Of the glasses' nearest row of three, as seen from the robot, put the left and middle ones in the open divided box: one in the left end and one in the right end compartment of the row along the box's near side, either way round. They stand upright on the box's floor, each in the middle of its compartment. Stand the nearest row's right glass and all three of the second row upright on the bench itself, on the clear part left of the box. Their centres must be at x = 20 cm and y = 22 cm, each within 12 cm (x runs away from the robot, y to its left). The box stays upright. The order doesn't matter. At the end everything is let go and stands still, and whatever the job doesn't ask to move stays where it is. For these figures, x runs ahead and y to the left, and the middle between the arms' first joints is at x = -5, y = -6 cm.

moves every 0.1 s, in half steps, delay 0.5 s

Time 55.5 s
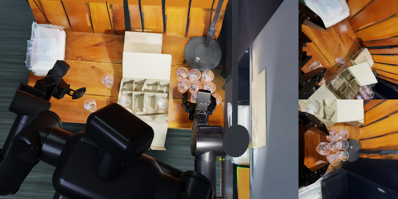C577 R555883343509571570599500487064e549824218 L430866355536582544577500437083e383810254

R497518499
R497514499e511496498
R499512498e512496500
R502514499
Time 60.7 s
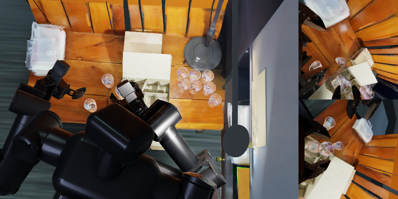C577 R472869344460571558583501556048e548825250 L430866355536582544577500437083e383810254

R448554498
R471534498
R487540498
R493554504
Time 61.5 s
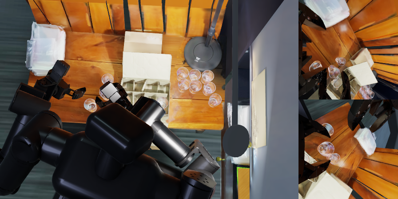C577 R455880345453571552574500567048e544824258 L430866355536582544577500437083e383810254

R504504502500500500512
R505500504500502500510
hold
hold
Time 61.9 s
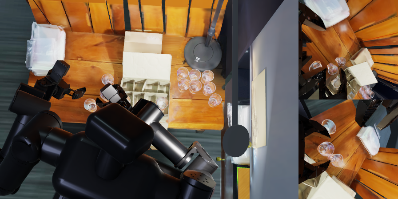C577 R454888345453571552575500567048e543825258 L430866355536582544577500437083e383810254

hold
hold
hold
R500478500
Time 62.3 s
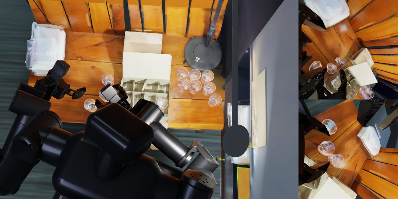C577 R454890345453571552575500567058e544824259 L430866355536582544577500437083e383810254

R500456500
R498444501501498502506
R502446503502500499506
R503468505502500499505
R498486504
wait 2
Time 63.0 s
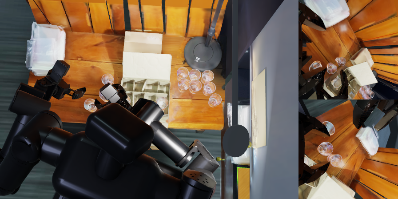C577 R454885345453571552575501566059e544824259 L430866355536582544577500437083e383810254

hold
R505498501500502500500e501500497
R519494512499506503500e501504490
R541490527500514507500e503506477
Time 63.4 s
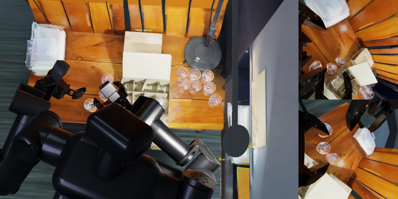C577 R454879345453571553575500566064e545824259 L430866355536582544577500437083e383810254

R567488540499522510500e503508466
R592488546497528511500e504510456
R618490548498534513500e505510449
R649498541499538510500e509510439
R675506531497540506500e508508433
R692510516498542504500e507504431
R710516496498542501500e508502426
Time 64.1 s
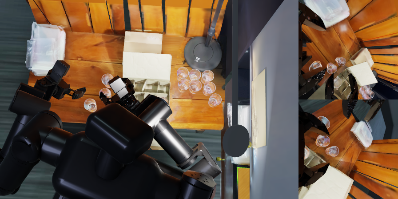C577 R464877352455568557581505558064e545825255 L430866355536582544577500437083e383810254

R719522475496540498500e510498425
R719518459497540495500e509494428
R710514443497536490500e508492430
R692510433496532489500e507490436
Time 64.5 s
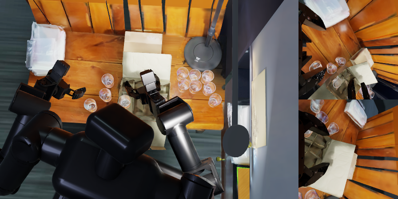C577 R495876359467567567593511535064e547827243 L430866355536582544577500437083e383810254

R668504431497528490500e506488446
R636502435497522490500e506488455
R602500448496516493500e504490467
R558498469497510495500e502494483
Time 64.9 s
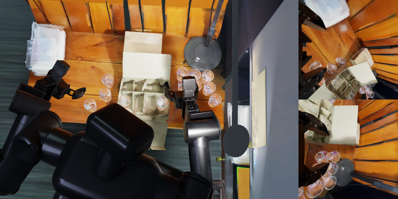C577 R538880354488568572599509508064e549826229 L430866355536582544577500437083e383810254

R524498486e499498491
R504500495
hold
hold
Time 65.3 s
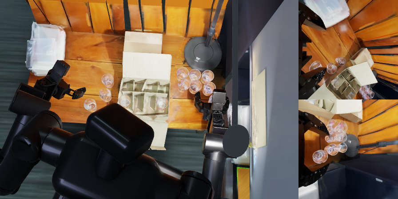C577 R569881342506570571599502490064e550824219 L430866355536582544577500437083e383810254

hold
hold
hold
R502506499
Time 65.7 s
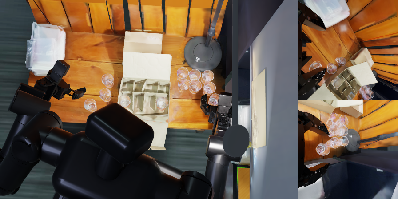C577 R574881339509571570599500487064e550823217 L430866355536582544577500437083e383810254

R500512500
R499516498
R496514498
R497514499
R497516499
R497518499
R497512499
R496514500
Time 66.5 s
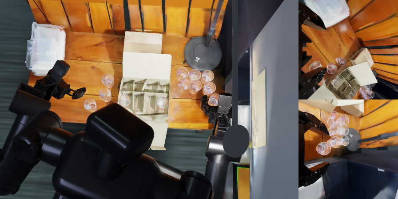C577 R574882339510571570599500487064e550823217 L430866355536582544577500437083e383810254

R496514500e508496498
R496518500e508496498
R500512500
R498512501
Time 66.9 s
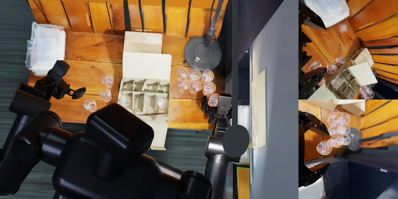C577 R575884339510571570599500487064e550823217 L430866355536582544577500437083e383810254

R498514501
R498518501
R497512499
R497506502501498502460
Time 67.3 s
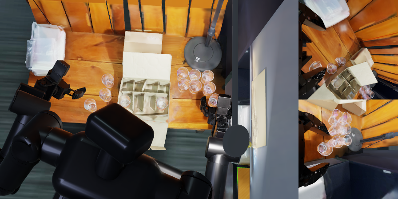C577 R574887339509571570599500487064e551823216 L430866355536582544577500437083e383810254

R497502502501498502460
R499502498500500500460
R499502498500500500460
R497502499500500500460
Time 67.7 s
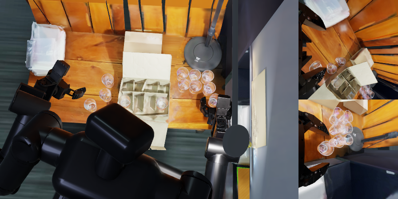C577 R574889339510571570599500487064e551823217 L430866355536582544577500437083e383810254

R498502501498500501460
hold
hold
hold
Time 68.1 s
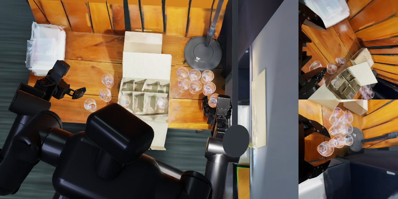C577 R574890339509571570599500487047e551823217 L430866355536582544577500437083e383810254

hold
R497466499
R497432499
R494398506
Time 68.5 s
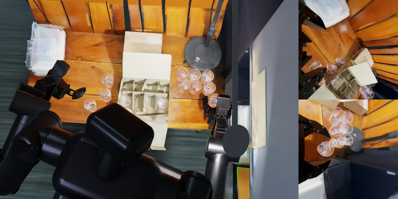C577 R574890339509571570599500487048e551823217 L430866355536582544577500437083e383810254

R487388505
R459418505506492499490
R439456506506484499490
R432486495500482500490
R431490496500482500490
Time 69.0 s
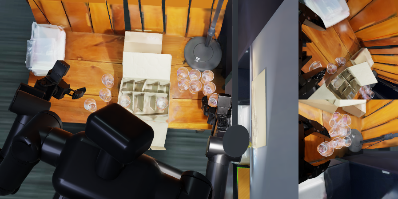C577 R573882338508572569599501487048e551823216 L430866355536582544577500437083e383810254

R428494495502484499490
R421498495500484500490
R448498498500488500490
R452496498502488499490
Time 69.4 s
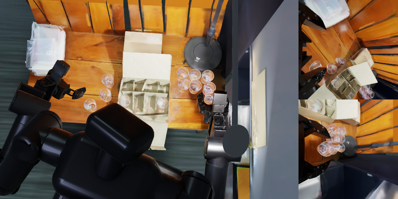C577 R564869338504571570600500493048e551823216 L430866355536582544577500437083e383810254

R441494497502486499490
R419496496501484502490
R451496499500490500490
R453496499500490500490
